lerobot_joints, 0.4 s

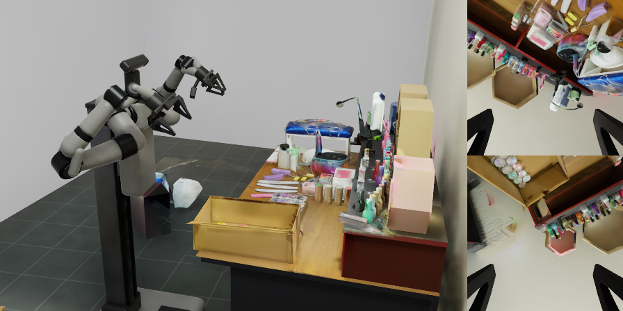R joints 44 71 126 -141 28 -38 -89, 323 -252 404, 78 0 -62, 31 86 40, 89. L joints 43 70 127 -142 28 -36 -89, 322 253 409, 79 2 -61, -33 85 -41, 90. Torso joints 640. Base. Camera 921 -1783 890, -24 91 -34, 97 26 0
{"right_j1.pos": 43.6, "right_j2.pos": 71.0, "right_j3.pos": 126.4, "right_j4.pos": -140.9, "right_j5.pos": 28.4, "right_j6.pos": -38.1, "right_j7.pos": -88.5, "right_grip.pos": 99, "left_j1.pos": 42.7, "left_j2.pos": 70.2, "left_j3.pos": 127.0, "left_j4.pos": -141.9, "left_j5.pos": 28.4, "left_j6.pos": -35.8, "left_j7.pos": -89.2, "left_grip.pos": 99, "t1.pos": 640.0, "forward.pos": 0.0, "left.pos": 0.0, "turn_left.pos": 0.0}

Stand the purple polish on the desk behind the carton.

{"right_j1.pos": 43.6, "right_j2.pos": 71.0, "right_j3.pos": 126.4, "right_j4.pos": -140.9, "right_j5.pos": 28.4, "right_j6.pos": -38.1, "right_j7.pos": -88.5, "right_grip.pos": 99, "left_j1.pos": 42.7, "left_j2.pos": 70.2, "left_j3.pos": 127.0, "left_j4.pos": -141.9, "left_j5.pos": 28.4, "left_j6.pos": -35.8, "left_j7.pos": -89.2, "left_grip.pos": 99, "t1.pos": 640.0, "forward.pos": 18.9, "left.pos": 6.4, "turn_left.pos": 0.6}
